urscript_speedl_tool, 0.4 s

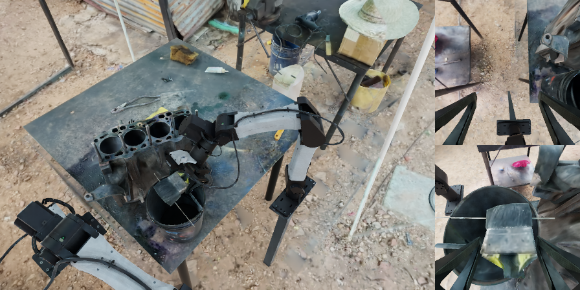R -120 849 534, -57 68 -46, -63 0 78, 88. L -355 744 285, -35 88 31, 66 0 75, 98. Camera 1052, 0 78 63, 100 0 0

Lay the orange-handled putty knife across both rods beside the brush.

speedl(in_tool([0.033, -0.001, -0.033, 0.00, 0.00, 0.01]), a=5) # right
rq_move(23) # right
speedl(in_tool([0.000, 0.000, 0.000, 0.00, 0.00, 0.00]), a=5) # left
rq_move(0) # left
